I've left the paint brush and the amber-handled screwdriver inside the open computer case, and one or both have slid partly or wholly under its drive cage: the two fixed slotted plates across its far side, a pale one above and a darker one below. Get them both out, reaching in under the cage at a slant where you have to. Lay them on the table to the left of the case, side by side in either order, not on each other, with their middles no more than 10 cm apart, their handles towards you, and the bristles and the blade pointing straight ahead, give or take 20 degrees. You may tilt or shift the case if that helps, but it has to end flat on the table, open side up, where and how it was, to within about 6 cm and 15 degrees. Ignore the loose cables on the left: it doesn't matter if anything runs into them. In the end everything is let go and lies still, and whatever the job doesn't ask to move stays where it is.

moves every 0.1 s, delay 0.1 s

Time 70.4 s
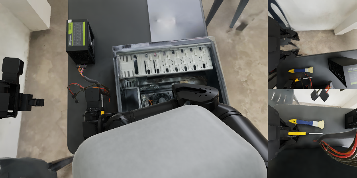C576 R461720269498598518600500508025e547639267 L398689283488598517599513496038e370588213

R500500500500500500507
hold
hold
hold
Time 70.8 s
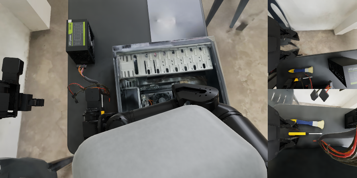C576 R461720269498598518600500508031e547639267 L398689283488598517599513496038e370588213

hold
R500494500
R500488500
R500484501
R500484501
R500485501e499489511
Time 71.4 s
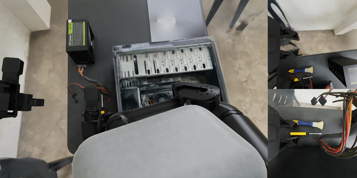C576 R461715269498598518600500508031e547638269 L398689283488598517599513496038e370588213

R500485501500500500510e498487513
R500484502501499500510
R500484501500500500508
R500485500
